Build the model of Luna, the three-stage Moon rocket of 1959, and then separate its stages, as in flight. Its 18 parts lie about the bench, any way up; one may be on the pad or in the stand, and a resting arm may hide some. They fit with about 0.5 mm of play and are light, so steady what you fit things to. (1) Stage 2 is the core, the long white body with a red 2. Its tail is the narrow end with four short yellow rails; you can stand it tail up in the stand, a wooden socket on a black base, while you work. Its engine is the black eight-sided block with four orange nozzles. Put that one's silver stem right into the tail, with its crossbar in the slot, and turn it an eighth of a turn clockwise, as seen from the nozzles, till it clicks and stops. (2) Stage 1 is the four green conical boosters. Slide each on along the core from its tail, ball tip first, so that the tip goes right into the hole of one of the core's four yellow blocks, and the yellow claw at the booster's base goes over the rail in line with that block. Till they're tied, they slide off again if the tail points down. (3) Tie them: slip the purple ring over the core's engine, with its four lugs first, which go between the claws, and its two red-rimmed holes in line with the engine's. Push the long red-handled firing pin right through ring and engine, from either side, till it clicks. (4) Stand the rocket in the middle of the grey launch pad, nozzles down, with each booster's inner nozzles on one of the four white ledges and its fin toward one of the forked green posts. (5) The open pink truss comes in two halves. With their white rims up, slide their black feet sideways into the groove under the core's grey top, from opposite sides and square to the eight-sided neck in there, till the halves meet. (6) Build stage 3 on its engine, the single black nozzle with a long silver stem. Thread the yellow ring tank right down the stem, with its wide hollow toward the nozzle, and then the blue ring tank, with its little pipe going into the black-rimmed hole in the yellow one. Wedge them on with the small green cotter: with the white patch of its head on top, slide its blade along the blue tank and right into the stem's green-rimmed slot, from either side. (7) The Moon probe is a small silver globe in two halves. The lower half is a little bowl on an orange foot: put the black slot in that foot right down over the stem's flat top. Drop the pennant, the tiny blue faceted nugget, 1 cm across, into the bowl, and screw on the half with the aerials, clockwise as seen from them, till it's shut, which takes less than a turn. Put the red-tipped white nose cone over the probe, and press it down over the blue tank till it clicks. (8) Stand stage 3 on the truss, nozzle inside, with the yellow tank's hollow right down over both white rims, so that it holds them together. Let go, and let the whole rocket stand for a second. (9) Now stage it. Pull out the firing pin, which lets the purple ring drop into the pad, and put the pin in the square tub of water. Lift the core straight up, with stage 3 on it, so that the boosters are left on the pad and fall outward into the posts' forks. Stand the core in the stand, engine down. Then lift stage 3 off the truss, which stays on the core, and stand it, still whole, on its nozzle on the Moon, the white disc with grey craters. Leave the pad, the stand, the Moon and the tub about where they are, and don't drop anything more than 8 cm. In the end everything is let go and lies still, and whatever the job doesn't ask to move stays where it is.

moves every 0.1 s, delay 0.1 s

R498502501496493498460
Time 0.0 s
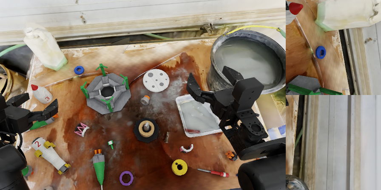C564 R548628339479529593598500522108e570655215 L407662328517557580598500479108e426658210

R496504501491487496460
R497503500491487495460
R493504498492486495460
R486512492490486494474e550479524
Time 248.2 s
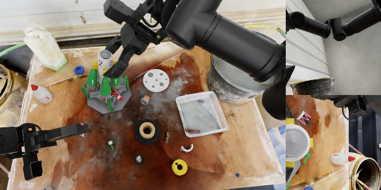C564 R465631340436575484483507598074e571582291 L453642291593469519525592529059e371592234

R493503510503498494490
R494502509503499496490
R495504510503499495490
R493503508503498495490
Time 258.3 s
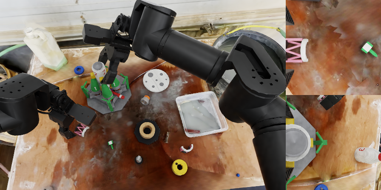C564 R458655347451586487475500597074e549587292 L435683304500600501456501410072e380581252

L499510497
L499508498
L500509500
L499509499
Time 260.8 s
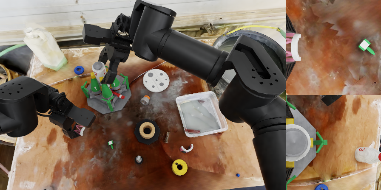C564 R458655347452587487475500597074e549587292 L436684303506600499457501410045e379582251

L504472522499494483490
L504473522499494483490
L504475521499494483490
L504476520498494483490
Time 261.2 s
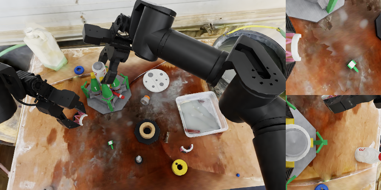C564 R458655347452587487475500597074e549587292 L438673310530595498466509406045e376583246

L504476519498493483490
L504477519498493483490
L504477519498494483490
L504478519498494483490
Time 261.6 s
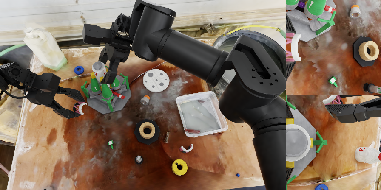C564 R458655347452587487475500597074e549587292 L440664317554584499478513403045e375585245

L506479518498494483490
L506480518498494483490
L506480518498495483490
L505480517498495483490
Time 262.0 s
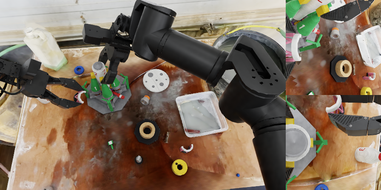C564 R458655347452587487475500597074e549587292 L442655324574568503490515402045e376589247

L505481517498494483490
L506482517498494483490
L507482516498494483490
L507482516498494484490
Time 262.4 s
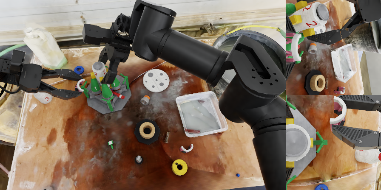C564 R458655347452587487475500597074e549587292 L445647331588547509503513401045e379594249

L507482516498494483490
L508481516498495483490
L507483515498495483490
L507483515498494483490
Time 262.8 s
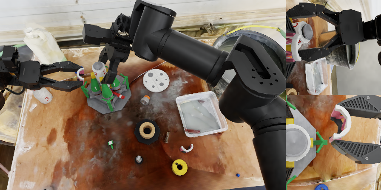C564 R458655347452587487475500597074e549587292 L447640337596524516515508401045e382600252

L507485514498495484490
L507486513498496486490
L507486512499495486490
L504491507500497492490
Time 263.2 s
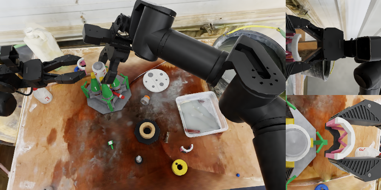C564 R458655347452587487475500597074e549587292 L449634343597503524524501403045e385605253

L503497502
L501496501
L501496501
L501496501
L501496501
L501497501
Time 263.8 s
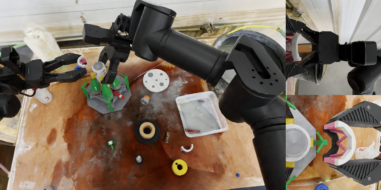C564 R458655347452587487475500597074e549587292 L449633344597499525525500403045e385607254

L501497501
hold
hold
hold
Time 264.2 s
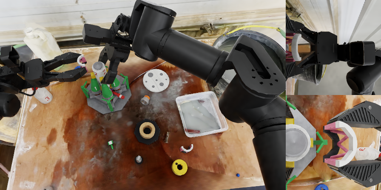C564 R458655347452587487475500597074e549587292 L449632344597499525525500403045e386607254

hold
L505502501
L509503501
L510503501
L508504500
L505504499
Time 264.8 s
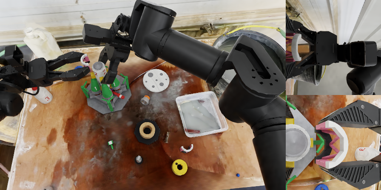C564 R458655347452587487475500597074e549587292 L452632345597498525525500403045e386607255

L504504499499500500490
L505504500
L504505499
L502506499
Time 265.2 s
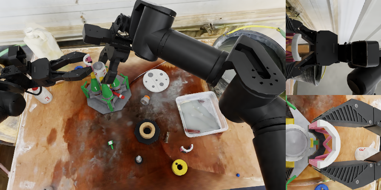C564 R458655347452587487475500597074e549587292 L454633345597498525525500403045e387607255

L500506499
L500506499
L500505499
L500503499
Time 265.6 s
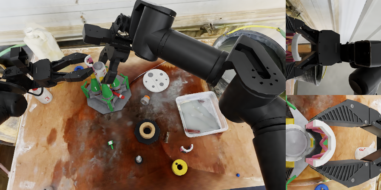C564 R458655347452587487475500597074e549587292 L455634345597498525525500403045e387608255

L499502499
L499502499
L499502500
hold
hold
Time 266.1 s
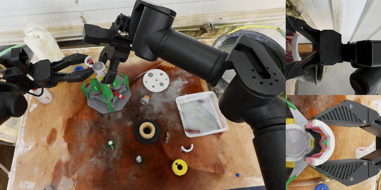C564 R458655347452587487475500597074e549587292 L455635345597499525525500403045e388608255

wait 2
L501501500499500499490
L501502500498499499490
L503502500
L504501501
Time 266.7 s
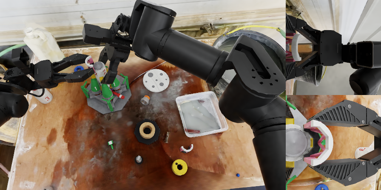C564 R458655347452587487475500597074e549587292 L455635345597498526526498403045e388609255

L505501501
L506501501
L507501501
L508501501
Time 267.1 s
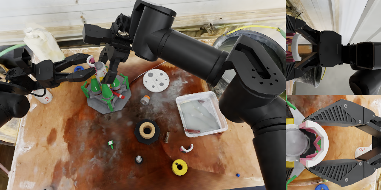C564 R458655347452587487475500597074e549587292 L457635346596498526526498404045e388609255

L506501501
L503501500
L503501500
L503501500
L503501500
L503501500
L502501500
L502501499
L502501499
L502501499
L502501499
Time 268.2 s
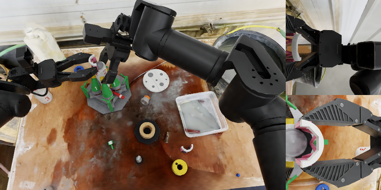C564 R458655347452587487476501597074e549587292 L458635347596498526526498404045e388609256

L501501499
R499500499 L501501499
R499500499 L501502499
R498500499 L501503499
R498500499 L502502499
L502502500
R499500499 L502502500
R498500499 L502502499
R498500498 L502502499
R498500498 L502502499
R498500499 L501502499
R498500499 L501502499
R498500498 L501502499
R498500498 L501502499
R498500499 L501502499
R498500499 L501502499
R498500498 L501502499
R498500498 L501502499
R498500499 L501502499
R497500499 L502502500
R496500498 L504502500
R496500498 L504502500
R496500498 L503502499
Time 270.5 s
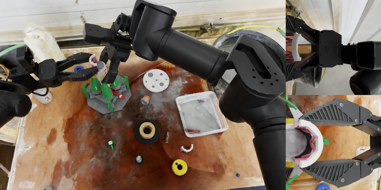C564 R459655347452587487476501597074e549587292 L458635347596498527527498404045e388609256

R496500498 L503502499
R496500498 L503502499
R496500498 L503502499
R496500498 L503502499
R496500498 L503502499
R496500498 L503502499
R496500498 L503502499
R496500498 L503502499
R496500498 L503502499
R496500498 L503502499
R496500498 L503502499
R496500498 L503502498
R496500498 L503502497
R496500498 L503502497
R496500498 L501502497
R496500498 L501502497
R496500498 L501502497
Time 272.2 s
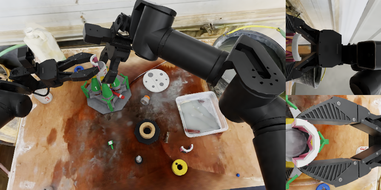C564 R459655347452587487476501597074e549587292 L459635347596498527527498404045e388609256

R496500498 L501502497
R496500498 L501502497
R496500498 L501502497
R496500498 L501502497
R496500498 L501502497
R496500498 L501502498
R496500498 L501502498
R496500498 L501502497
R496500498 L501502497
R498500498 L500501498
R499500498 L499501498
R499500498500499502518 L499501498
R499500498500500502518 L499501498
R499500499500500501515 L499501499
R497496499500499501508 L498501499
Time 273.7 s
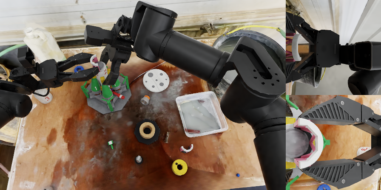C564 R459656347452587488476500597086e550587292 L459635346596498526526498404045e388609256

R497495499 L498501499
R497495499
R497496500
R498497500
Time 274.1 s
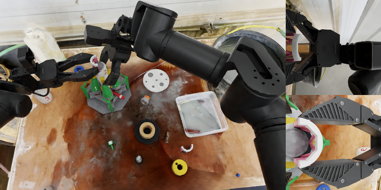C564 R459656347451587487475500597091e551587292 L459635346597498526526498403045e388609256

R503486501
R507474502
R506479504
R506482504
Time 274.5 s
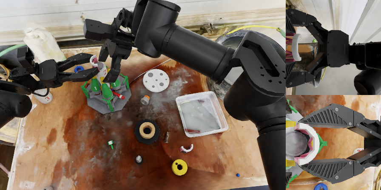C564 R460650347451586487475500597091e552584292 L459635346597498526526498403046e388609256

R507482502
R508480504
R505488502
R504491501
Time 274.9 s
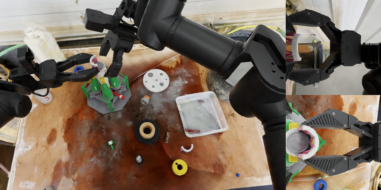C564 R462643348451586487475500597091e554581292 L459635346597498526526498403046e388609256

R504490501
R504489502
R503491502
R503493502
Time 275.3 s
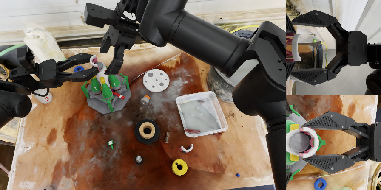C564 R463639348451586487475500597091e554579292 L459635346597498526526498403046e388609256

R503493502
R504493502
R504493502
R503496501
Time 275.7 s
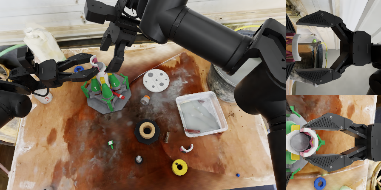C564 R464637348451586487475500597091e555578292 L459635346597498526526498403046e388609256

R501498501
hold
hold
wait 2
R507502493500507505481
